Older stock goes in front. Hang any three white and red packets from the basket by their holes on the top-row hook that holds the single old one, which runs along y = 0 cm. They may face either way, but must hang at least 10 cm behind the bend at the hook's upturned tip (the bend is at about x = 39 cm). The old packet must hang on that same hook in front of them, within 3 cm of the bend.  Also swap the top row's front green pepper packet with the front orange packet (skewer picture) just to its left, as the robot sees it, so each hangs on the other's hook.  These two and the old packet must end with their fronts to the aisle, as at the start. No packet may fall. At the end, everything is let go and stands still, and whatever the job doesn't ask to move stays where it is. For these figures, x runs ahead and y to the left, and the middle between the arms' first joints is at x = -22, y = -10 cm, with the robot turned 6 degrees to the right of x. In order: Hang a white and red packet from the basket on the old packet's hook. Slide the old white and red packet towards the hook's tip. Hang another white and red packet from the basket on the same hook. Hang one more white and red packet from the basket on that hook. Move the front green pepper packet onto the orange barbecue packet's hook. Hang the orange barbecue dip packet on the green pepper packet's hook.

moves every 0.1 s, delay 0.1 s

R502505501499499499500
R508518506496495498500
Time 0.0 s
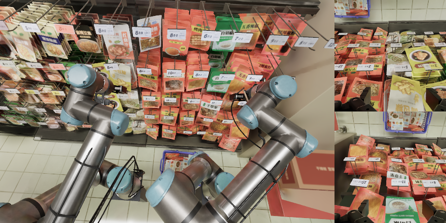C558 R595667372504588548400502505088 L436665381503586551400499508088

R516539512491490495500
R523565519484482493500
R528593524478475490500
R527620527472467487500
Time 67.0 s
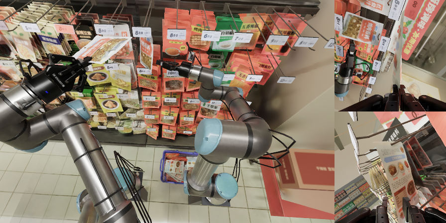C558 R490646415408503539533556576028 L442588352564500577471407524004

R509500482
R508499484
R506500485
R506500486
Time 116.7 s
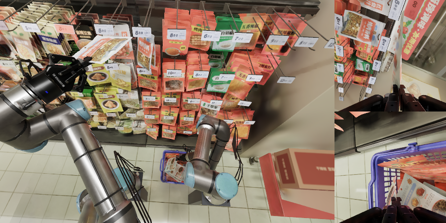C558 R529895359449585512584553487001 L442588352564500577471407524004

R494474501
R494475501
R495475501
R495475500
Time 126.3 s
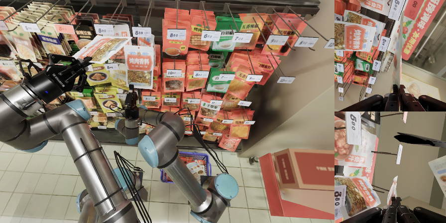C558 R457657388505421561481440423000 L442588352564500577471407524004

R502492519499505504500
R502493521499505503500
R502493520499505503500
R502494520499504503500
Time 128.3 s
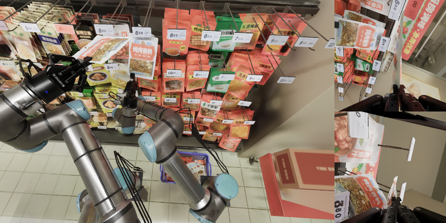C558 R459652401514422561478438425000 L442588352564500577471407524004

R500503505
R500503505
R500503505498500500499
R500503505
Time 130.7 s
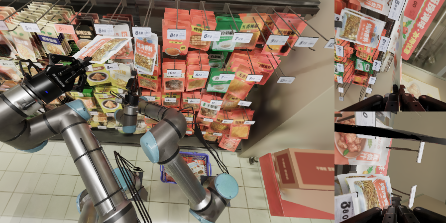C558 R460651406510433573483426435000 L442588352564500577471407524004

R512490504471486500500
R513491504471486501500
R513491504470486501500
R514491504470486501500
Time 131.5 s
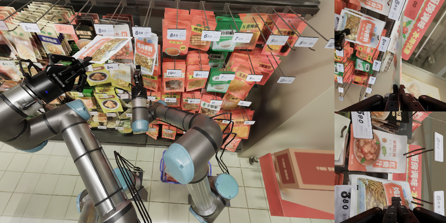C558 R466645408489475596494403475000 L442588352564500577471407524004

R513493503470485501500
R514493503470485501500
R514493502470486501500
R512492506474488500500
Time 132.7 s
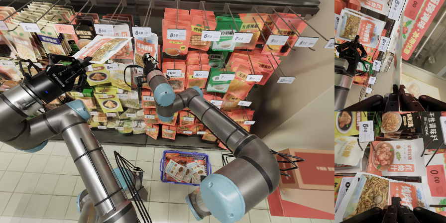C558 R473638416467521592496402521000 L442588352564500577471407524004

R500495519
R500496520
R500497521
R500498523
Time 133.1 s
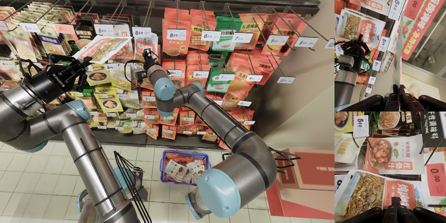C558 R473636420467521592496402521000 L442588352564500577471407524004

R500499524
R499500520
R499500520
R500501521
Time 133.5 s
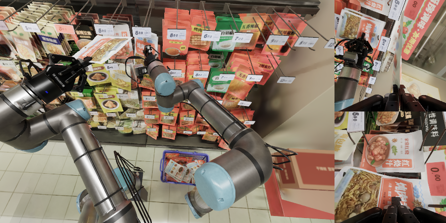C558 R473636425467521592496402521000 L442588352564500577471407524004

R500501523
R500501524
R500502525
R500502525
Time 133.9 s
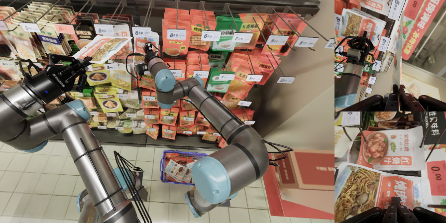C558 R474636431467521592496402521000 L442588352564500577471407524004

R500502525
R500503525
R500502525
R500502525
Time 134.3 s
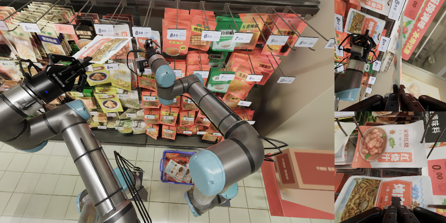C558 R474636436467521592496402521000 L442588352564500577471407524004

R500503526
R500503525
R500503525
R500503525
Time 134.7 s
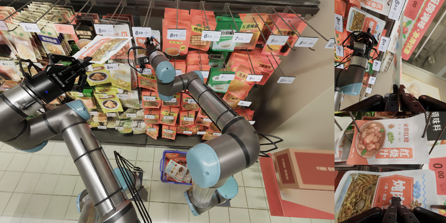C558 R474636442467521592496402521000 L442588352564500577471407524004

R500503526
R500503525
R500503526
R500503526
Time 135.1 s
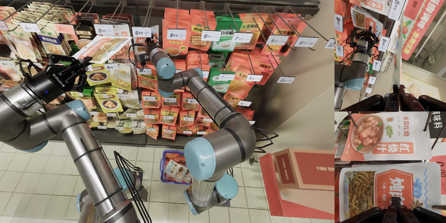C558 R475637448467521592496402521000 L442588352564500577471407524004

R500503526
R500503525
R500503519
R500503518
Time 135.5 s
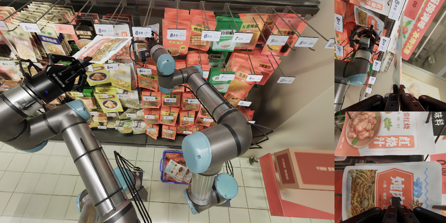C558 R475637454467521592496402521000 L442588352564500577471407524004

R500503517
R500503517
R500502517
R500502516
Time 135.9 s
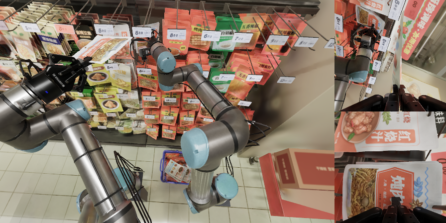C558 R475637457467521592496402521000 L442588352564500577471407524004

R500502515
R499503513
R499503512
R499503511
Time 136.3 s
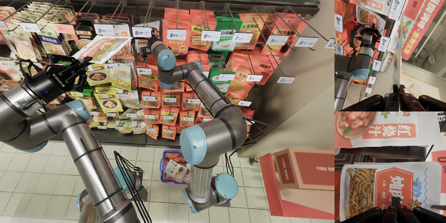C558 R475637460467521592496402521000 L442588352564500577471407524004

R499502510
R500502509
R500502509
R500502508
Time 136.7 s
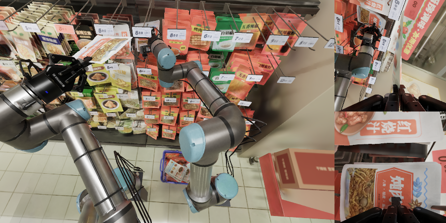C558 R475637463467521592496402521000 L442588352564500577471407524004

R499503508
R499503507
R499503506
R499502506
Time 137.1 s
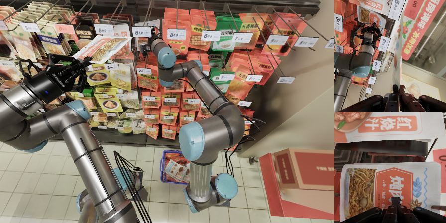C558 R475637464467521592496402521000 L442588352564500577471407524004

R499502506
R499502506
R499502506
R499502506
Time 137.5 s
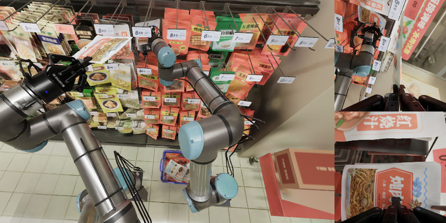C558 R475637465467521592496402521000 L442588352564500577471407524004

R499502506
R499502505
R500503505
R500503505
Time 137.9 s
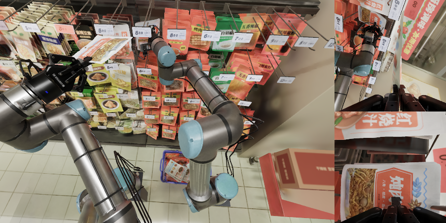C558 R475637466467521592496402521000 L442588352564500577471407524004

R500503504
R499502504
R499502503
R499502502
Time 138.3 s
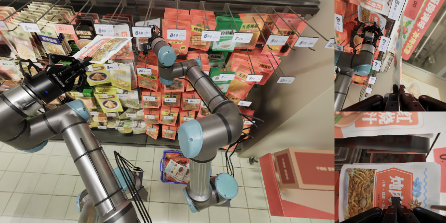C558 R476638467467521592496402521000 L442588352564500577471407524004

R499502502
R499502502
R499502501
R499502501
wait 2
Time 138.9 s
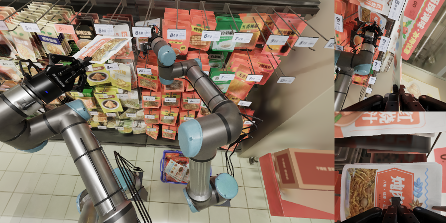C558 R475638467467522592496402522000 L442588352564500577471407524004

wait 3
R500499494
R500499488
R499499482
R499498477
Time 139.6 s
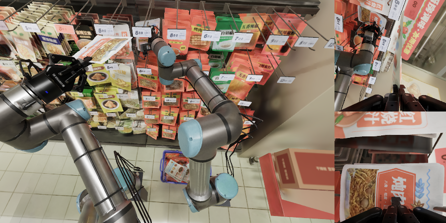C558 R475639466467522592495403522000 L442588352564500577471407524004

R499498475
R499498474
R500498475
R500498475
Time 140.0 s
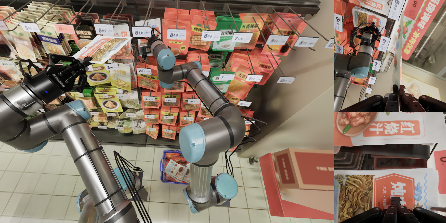C558 R475638461467522592495403522000 L442588352564500577471407524004

R500498475
R500498475
R499498474
R499499474
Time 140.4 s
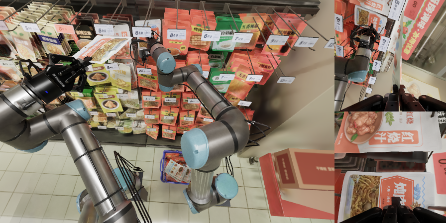C558 R475638455467522592495403522000 L442588352564500577471407524004

R499499474
R499499475
R500499475
R500498475
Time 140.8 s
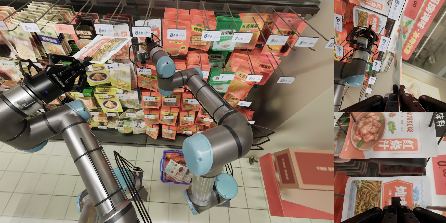C558 R474638449467522592495402522000 L442588352564500577471407524004

R500498474
R500498474
R500498474
R500499474
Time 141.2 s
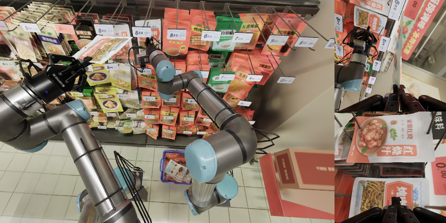C558 R474638443467522592495402522000 L442588352564500577471407524004

R500499475
R501499475 L504497499502500501497
R502498475 L507493498504500503497
R503498475 L510490498505500504497
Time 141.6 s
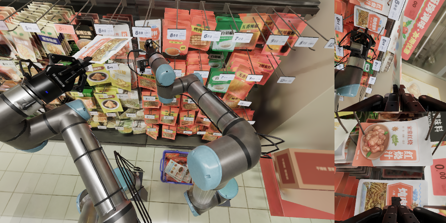C558 R474638437467522592495402522000 L442588352564500577472407523004

R504498475 L512487497507500505497
R505498475 L513486496508500505497
R505498475 L514485496508500505497
R505498475 L514485496508500505497
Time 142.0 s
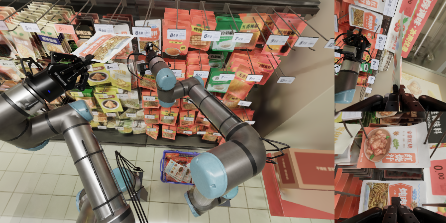C558 R475638431467522592495402522000 L445585351564498577475405518004

R506498475 L513486496508501505497
R507498476 L512487497508501505497
R508498476 L511488497508501505497
R508498476 L510489498509501505497
